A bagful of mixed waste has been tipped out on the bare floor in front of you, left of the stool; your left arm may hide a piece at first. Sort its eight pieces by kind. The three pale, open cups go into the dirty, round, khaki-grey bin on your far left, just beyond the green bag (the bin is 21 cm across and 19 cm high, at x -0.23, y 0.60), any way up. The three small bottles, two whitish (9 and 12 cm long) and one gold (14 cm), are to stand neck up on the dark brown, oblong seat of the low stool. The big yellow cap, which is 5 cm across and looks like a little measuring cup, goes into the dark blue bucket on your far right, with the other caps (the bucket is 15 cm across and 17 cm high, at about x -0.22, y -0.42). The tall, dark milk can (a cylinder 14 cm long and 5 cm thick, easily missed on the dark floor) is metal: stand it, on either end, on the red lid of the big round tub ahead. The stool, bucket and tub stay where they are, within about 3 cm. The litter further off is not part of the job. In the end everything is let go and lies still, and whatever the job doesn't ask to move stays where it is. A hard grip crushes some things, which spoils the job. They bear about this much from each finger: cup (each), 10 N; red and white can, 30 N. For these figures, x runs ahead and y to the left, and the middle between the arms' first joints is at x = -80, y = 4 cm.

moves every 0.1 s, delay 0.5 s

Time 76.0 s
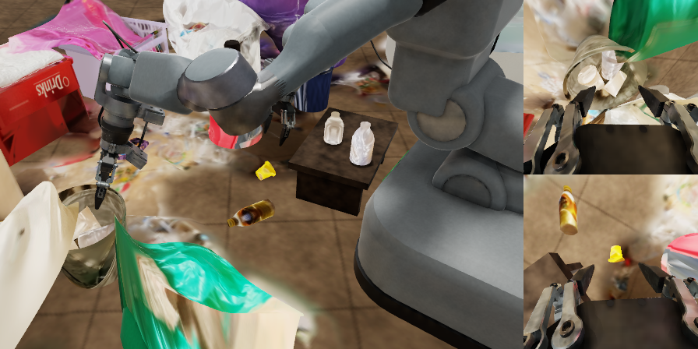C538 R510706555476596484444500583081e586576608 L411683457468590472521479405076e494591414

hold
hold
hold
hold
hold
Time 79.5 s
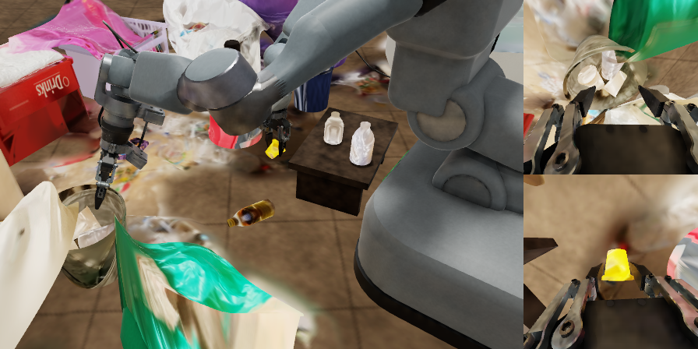C538 R512722566495600495432501573049e568577595 L411683457468590472521479405076e494591414

hold
R502498511502497499490e498495500
R509492541508492496490e494483501
R517481585515487492490e491467502
R525464625522485487490e489454502
R531441653527485483490e490447500
R518457597518492490490e495466500
R519444597518495490490e497466499
R533425610521494484490e496461496
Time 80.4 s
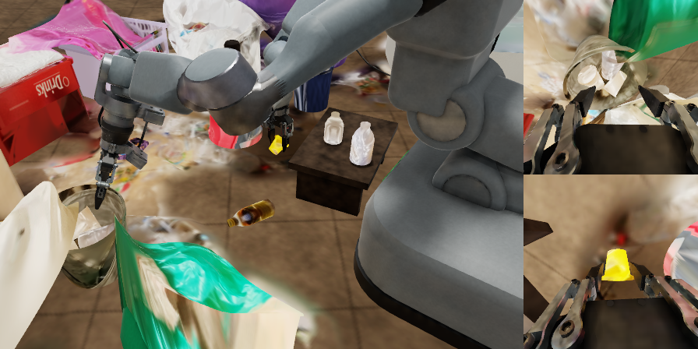C538 R517719581502600504424499565049e566571595 L411683457468590472521479405076e494591414

R520439588517497490490e499470498
R514447562513499493490e500478497
R517459542510499492490e499484497
R508470533507500497490e501488499
R501494506
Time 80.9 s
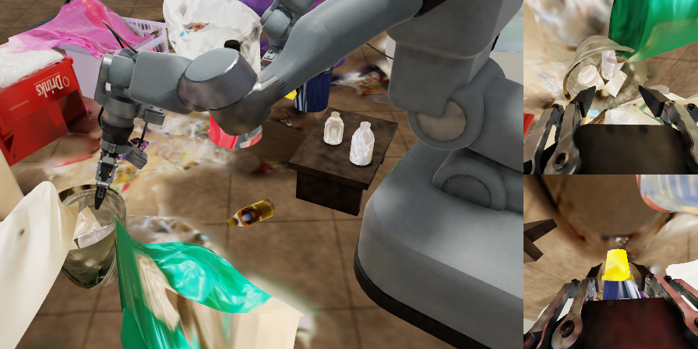C538 R531690641523587543413499549049e563553595 L411683457468590472521479405076e494591414

hold
hold
hold
R508510506500501499490e497510499
R527533521501504497490e494533497
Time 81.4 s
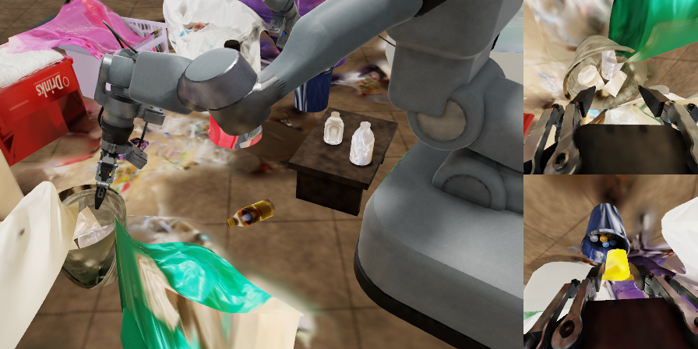C538 R536674660529578555412499548049e563544594 L411683457468590472521479405076e494591414

R544555537503504496490e492559494
R546563543504502496490e495572490
R530554538504498498490e499569487
R510534526504496500490e501548489
R500512513503497500490e501521495
R497501505
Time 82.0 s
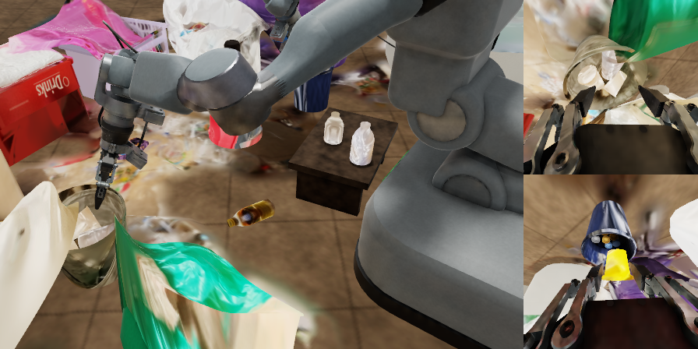C538 R545686666533578554415501552049e561553592 L411683457468590472521479405076e494591414

R498499502
R499500500
hold
R499500500500500500514
R500500500500500500511
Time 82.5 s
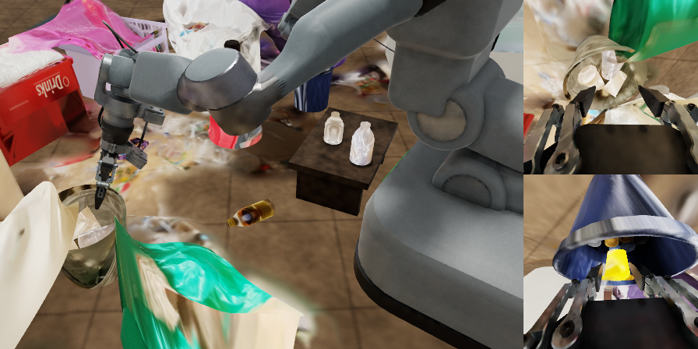C538 R553701676533575558413500550049e561574589 L411683457468590472521479405076e494591414

R500501499499500500509
Re504499505
Re504499505
hold
hold
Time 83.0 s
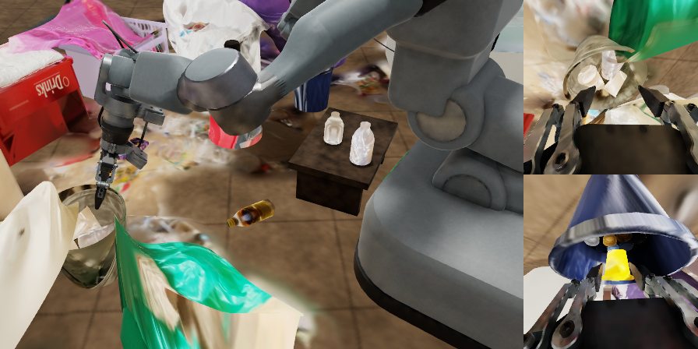C538 R552701676533575558413500550057e561574589 L411683457468590472521479405076e494591414

R500498502
R500499501
hold
hold
R499492498e496491499
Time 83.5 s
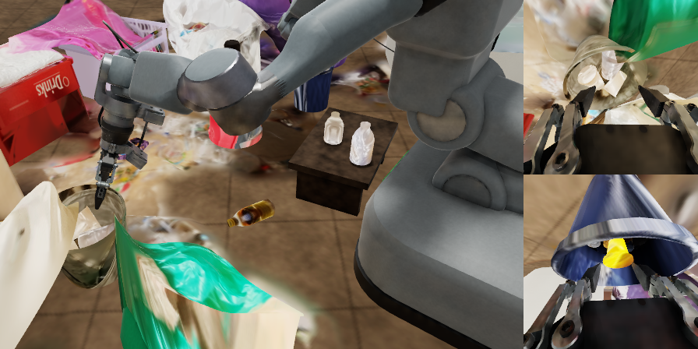C538 R553702676533575557413500550058e562574590 L411683457468590472521479405076e494591414

R496471495e489467497
R494452494e485448494
R498456496e489453494
R504479498e496478497
R506497498
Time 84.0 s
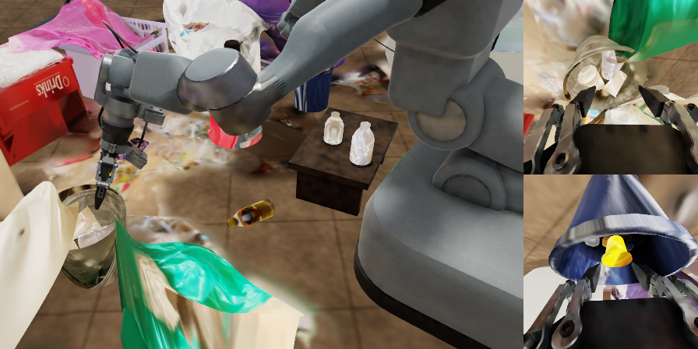C538 R553701676533575557414501550058e561570590 L411683457468590472521479405076e494591414

R502501499
hold
hold
L508500504502501499509
L516501508504501498509
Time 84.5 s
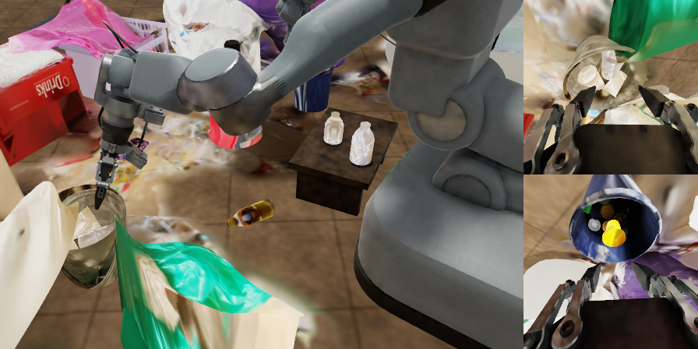C538 R551686674533575557413500550058e557556588 L411683457468590472521479405076e494591414

L532501516507502495507
L544500524510504492500
L553499529512504490500
L558499531512503489500e506489480
L559499531512503489500e505489483
L559500530511503488500
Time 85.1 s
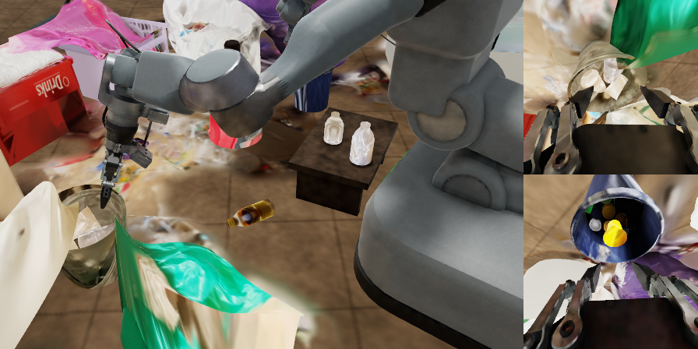C538 R551686674533575557413500550058e557556588 L418683460471593478520483403084e495590410

L559503529510500487500
L558505530510498486500
L553516526509494483500
L548526523507491481500
L542539520505486479500
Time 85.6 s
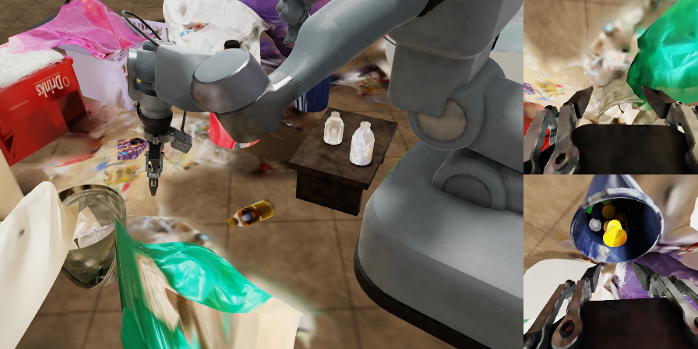C538 R551686674533575557413500550058e557556588 L443683474488599497514499401084e498587403

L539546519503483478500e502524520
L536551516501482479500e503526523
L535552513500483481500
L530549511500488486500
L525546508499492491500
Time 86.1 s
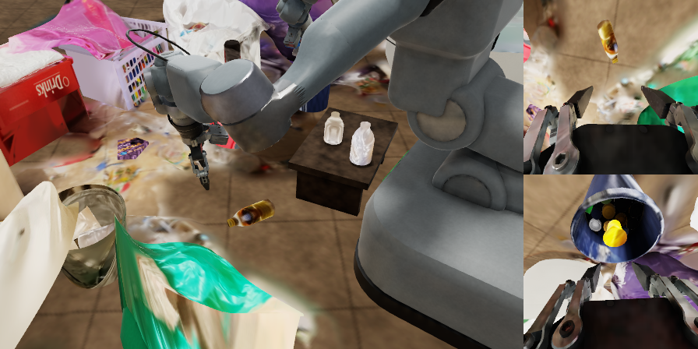C538 R551686674533575557413500550058e557556588 L474693490520597516528510404084e501593404

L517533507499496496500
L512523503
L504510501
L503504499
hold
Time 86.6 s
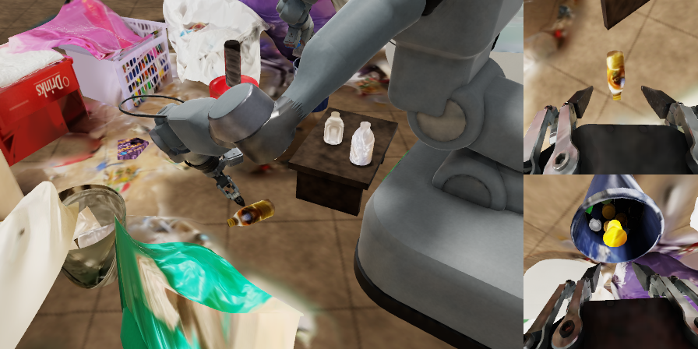C538 R551686674533575557413500550058e557556588 L490716499542587526552501414084e503605414

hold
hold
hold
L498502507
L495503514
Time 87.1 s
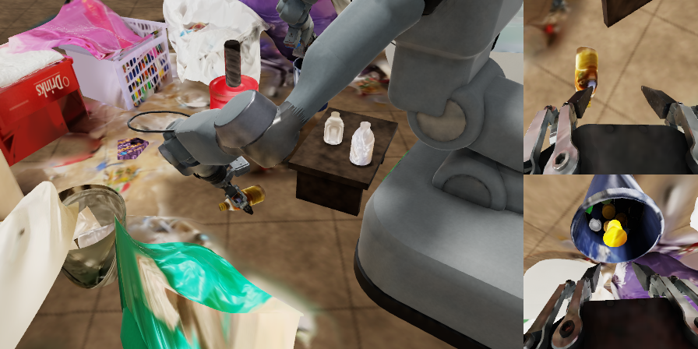C538 R551686674533575557413500550058e557556588 L493721500542587526553500415084e505609418

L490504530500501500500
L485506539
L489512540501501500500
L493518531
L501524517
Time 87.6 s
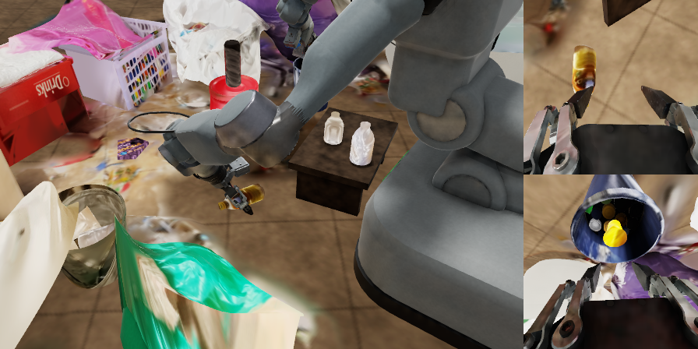C538 R551686674533575557413500550058e557556588 L492722503543587526553500415084e504610422

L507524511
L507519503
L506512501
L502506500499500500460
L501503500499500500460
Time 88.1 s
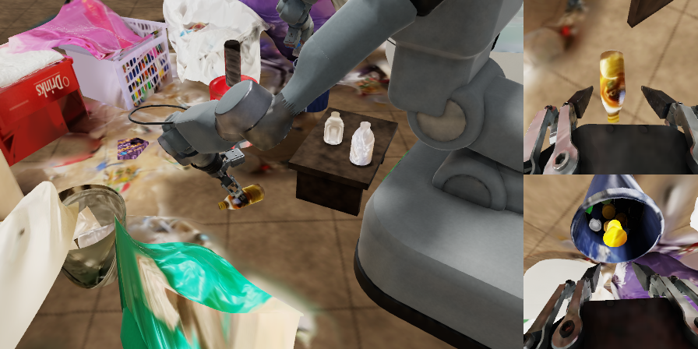C538 R551686674533575557413500550058e557556588 L489728519543586526551501414084e503614438

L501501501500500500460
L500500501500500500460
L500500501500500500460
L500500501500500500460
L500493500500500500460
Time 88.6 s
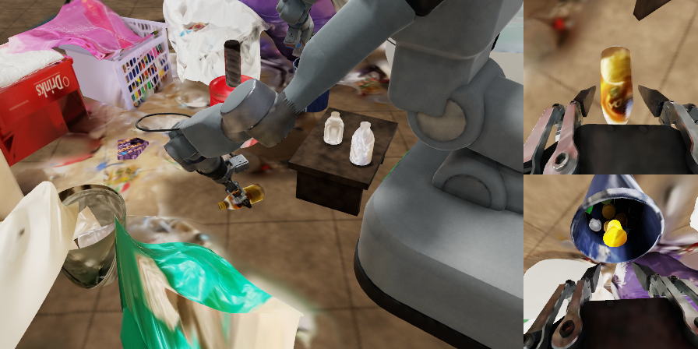C538 R551686674533575557413500550058e557556588 L492734521543586526551500414056e505617444

L500485500
L500471501501501501490
L502460503502503503490
L505456506505510510490
L509457507507516515490
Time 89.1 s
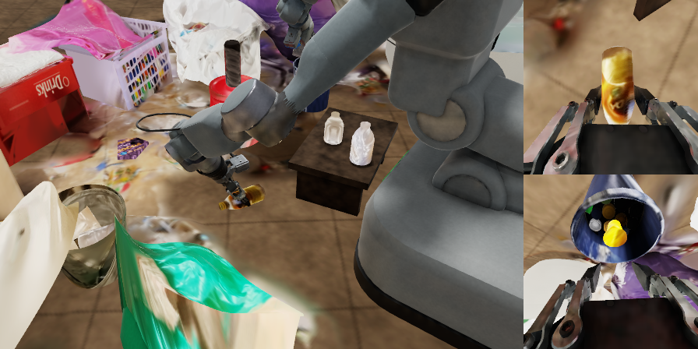C538 R551686674533575557413500550058e557556588 L492734521543587525551500414051e505616443

L515461507508522520490
L516465506508525523490
L520465507506527524490
L519465506504528524490
L519461508506527524490
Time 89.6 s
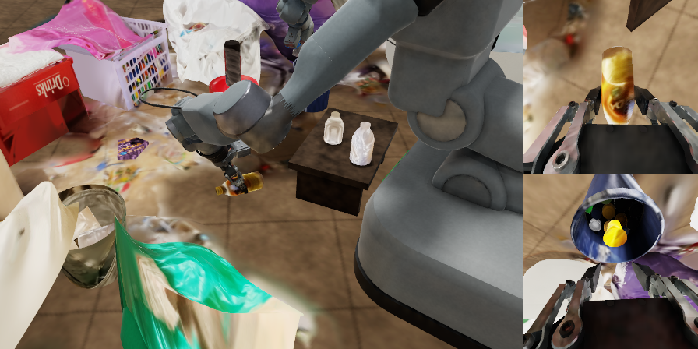C538 R551686674533575557413500550058e557556588 L491719520536590524544507410051e502611431

L518460506507525524490
L521456506510524524490
L524453507513523524490
L530457505513523524490e510489471
L538463506512523524490e512494475
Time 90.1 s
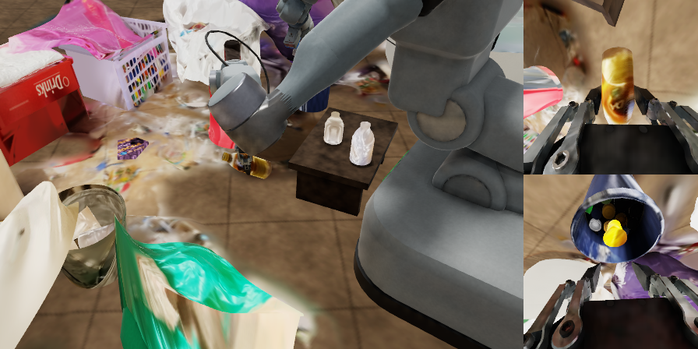C538 R551686674533575557413500550058e557556588 L495701522501597524488524404051e500602416

L552476508513524522490
L562488509513525520490
L567500506512525518490
L565503507512526519490
L554512507510522516490
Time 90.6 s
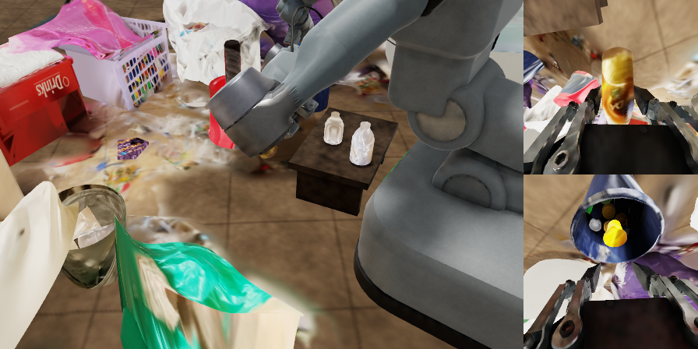C538 R551686674533575557413500550058e557556588 L502679525470582548439522424051e502596405

L541518507508518513490
L521525508504511509490
L509531507501506505490
L501523506501502502490
L499516501e506508501
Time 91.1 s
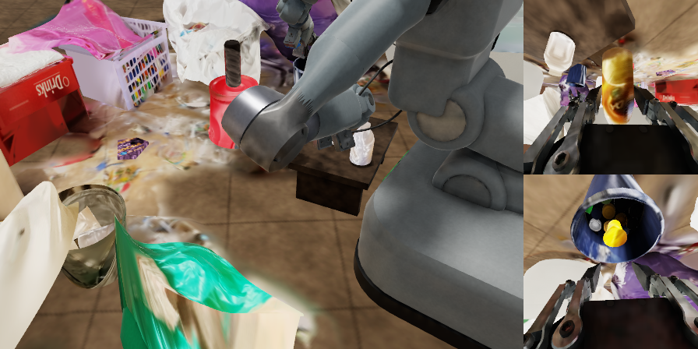C538 R551686674533575557413500550058e557556588 L529674532471557577409508460051e507599401

L500507500e505504498
L498502501
L498499501
hold
hold
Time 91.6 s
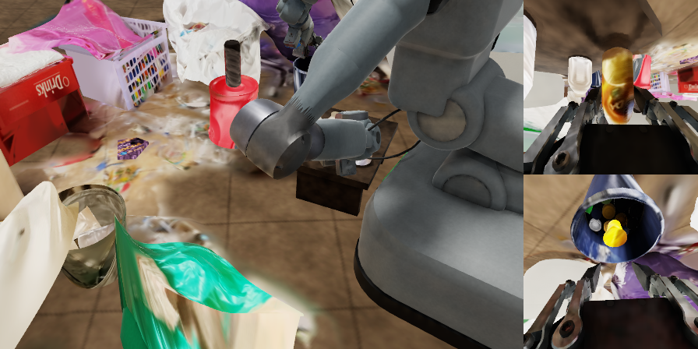C538 R551686674533575557413500550058e557556588 L537686536478548585403499475051e509606406

hold
hold
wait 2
L500503500
L500506500
L500507500
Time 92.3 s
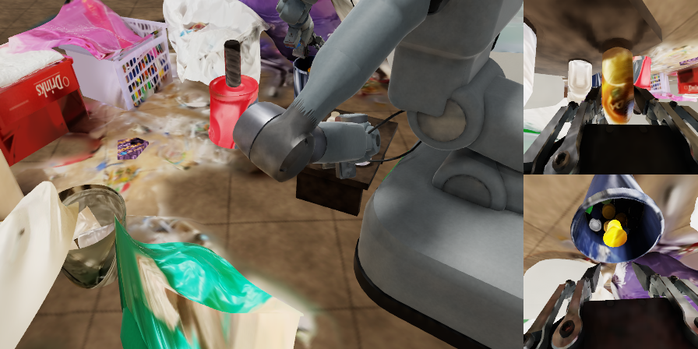C538 R551686674533575557413500550058e557556588 L537686536477548585403499474051e510607406

L500506501
L501506501
L501506500
L501506499
L501507499
L500500500
L500500500500500500490
hold
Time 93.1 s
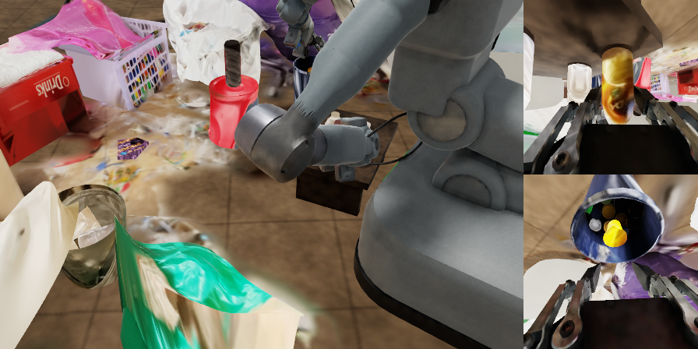C538 R551686674533575557413500550058e557556588 L537689536477548585403499474051e511608406

hold
L501501500500500500528
L501501500500500500528
L501501500500500500524
L500500500500500500508
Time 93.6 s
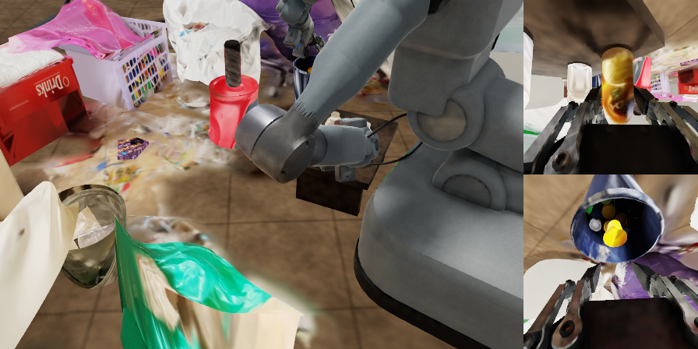C538 R551686674533575557413500550058e557556588 L537689537477547585403499474051e511608407

hold
hold
hold
hold
L501498495
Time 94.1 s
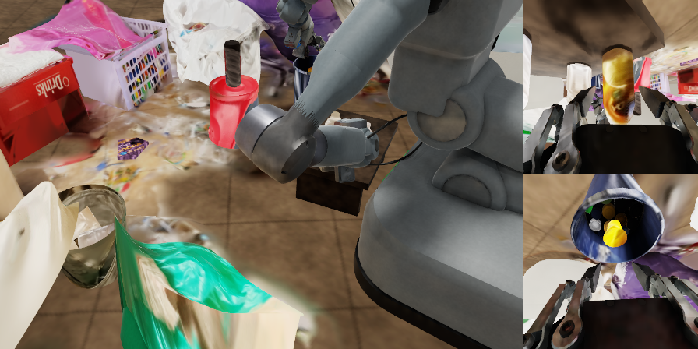C538 R551686674533575557413500550058e557556588 L537689537477547585403499474077e511608406

L503496490
L505492479
L508488472
L509483471
L509479475
L506480485
L504484492
L502491497
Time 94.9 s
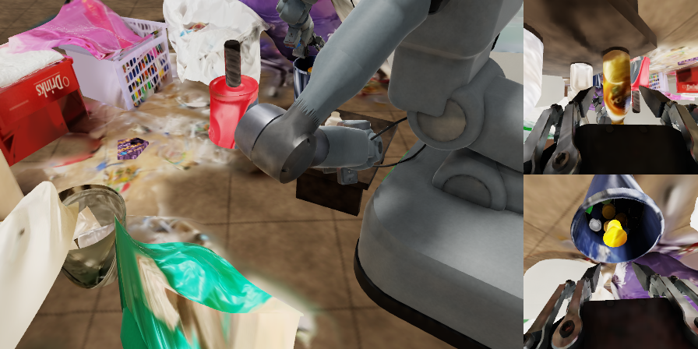C538 R551686674533575557413500550058e557556588 L538686529477547585403499474077e511604402

L500497498
hold
hold
hold
hold
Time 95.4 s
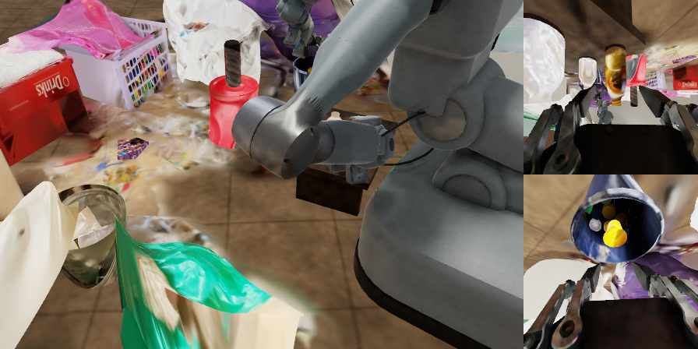C538 R551686674533575557413500550058e557556588 L540678522477547585403500474077e511598396

hold
hold
hold
hold
hold
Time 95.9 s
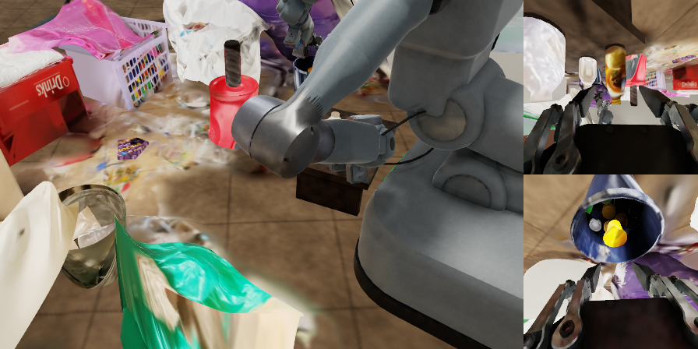C538 R551686674533575557413500550058e557556588 L540678522477547585403500474077e511597395

hold
hold
hold
hold
hold
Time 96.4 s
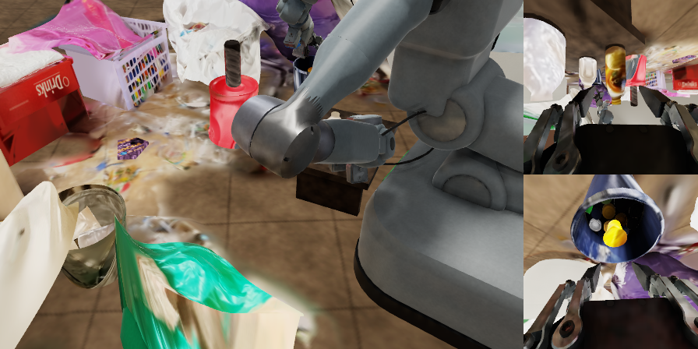C538 R551686674533575557413500550058e557556588 L540678522477547585403499474077e511597395

done
